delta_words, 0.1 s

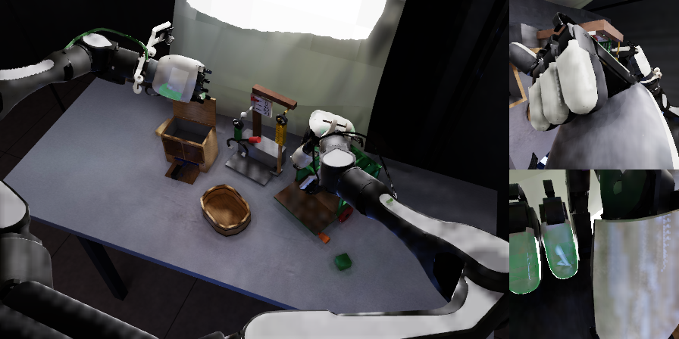R 95 725 637, -63 70 33, -46 0 -89, 15, tips 31 92 75, 35 55 79, 26 77 6, 42 73 -5, 58 70 -17. L -151 687 809, 15 91 39, 93 0 -36, 17, tips 19 -89 71, 21 -50 84, 10 -74 11, 26 -74 1, 43 -74 -10. Camera 880, 0 77 63, 100 0 0

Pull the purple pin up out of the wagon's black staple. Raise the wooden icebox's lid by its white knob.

R down 17 away 1 tipaway 0 close 15i500500500 L right 0 close 17t500500500i500500500
